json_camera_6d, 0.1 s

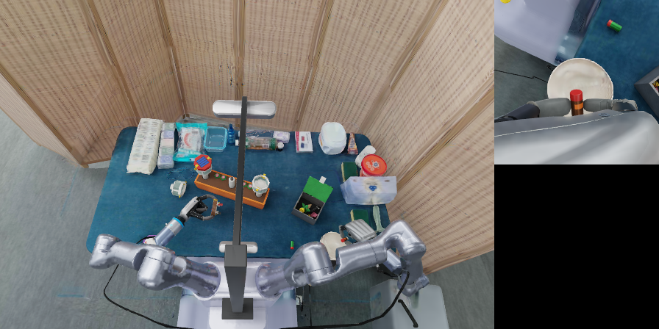R 396 307 1208, -42 59 69, -40 -80 45, 13, tips -10 102 112, -23 123 133, -28 82 85, -45 82 78, -63 85 72. L -147 190 1277, 99 0 -13, 8 -80 60, 73, tips -1 79 136, 12 145 149, 16 84 79, 34 89 74, 51 88 66. Camera 1331, 3 -52 -85
{"right": {"position": [0.396, 0.307, 1.208], "rotation": [-0.815, 0.084, -0.574, -0.397, -0.802, 0.446], "gripper": 0.013, "thumb": [-0.010, 0.102, 0.112], "index": [-0.023, 0.123, 0.133], "middle": [-0.028, 0.082, 0.085], "ring": [-0.045, 0.082, 0.078], "little": [-0.063, 0.085, 0.072]}, "left": {"position": [-0.147, 0.190, 1.277], "rotation": [0.100, 0.606, 0.789, 0.081, -0.795, 0.601], "gripper": 0.073, "thumb": [-0.001, 0.079, 0.136], "index": [0.012, 0.145, 0.149], "middle": [0.016, 0.084, 0.079], "ring": [0.034, 0.089, 0.074], "little": [0.051, 0.088, 0.066]}}

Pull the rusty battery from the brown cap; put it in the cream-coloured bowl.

{"right": {"position": [0.385, 0.318, 1.228], "rotation": [-0.807, 0.144, -0.573, -0.443, -0.789, 0.425], "gripper": 0.000, "thumb": [-0.010, 0.102, 0.112], "index": [-0.023, 0.123, 0.133], "middle": [-0.028, 0.082, 0.085], "ring": [-0.045, 0.082, 0.078], "little": [-0.063, 0.085, 0.073]}, "left": {"position": [-0.147, 0.190, 1.277], "rotation": [0.098, 0.607, 0.789, 0.081, -0.795, 0.602], "gripper": 0.027, "thumb": [-0.001, 0.078, 0.136], "index": [0.012, 0.145, 0.149], "middle": [0.016, 0.084, 0.079], "ring": [0.034, 0.089, 0.074], "little": [0.051, 0.088, 0.066]}}
